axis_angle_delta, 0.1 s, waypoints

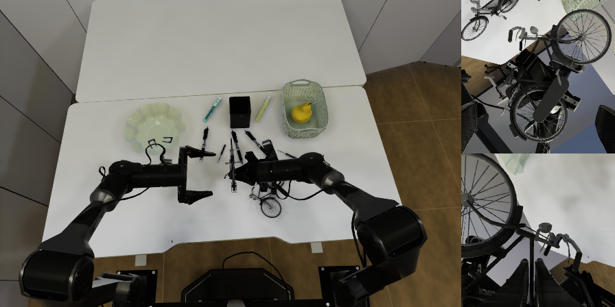R 292 8 184, 9 90 -42, -42 -35 -84, 3. L 273 76 240, 15 -93 -34, 80 -8 59, 100. Camera 3 14 960, 42 0 -91, -1 -100 -1

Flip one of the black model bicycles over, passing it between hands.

right position: -0.2 -0.2 1.7; rotation: 0.94 0.29 -0.18 5.2; gripper: 0.0
left position: 0.4 -1.3 0.7; rotation: -0.86 0.50 -0.11 4.9
